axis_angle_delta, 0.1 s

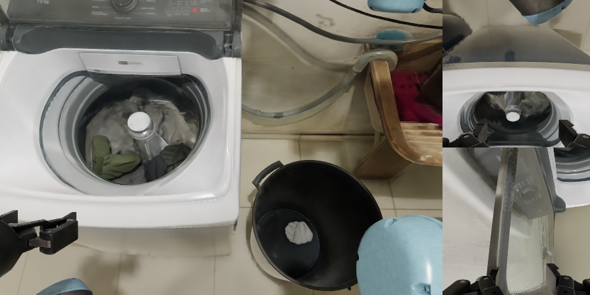R 732 65 1282, 41 86 -31, -91 41 -7, 60. L 255 358 1079, 48 0 -88, 2 100 1, 88. Camera 158 79 1575, 41 0 -91, 2 -100 0

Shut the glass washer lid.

right position: -7.5 -0.5 -0.3; rotation: -0.27 -0.80 0.54 17.6; gripper: 5.2
left position: 0.0 0.0 0.0; rotation: 0.46 0.88 -0.14 0.1
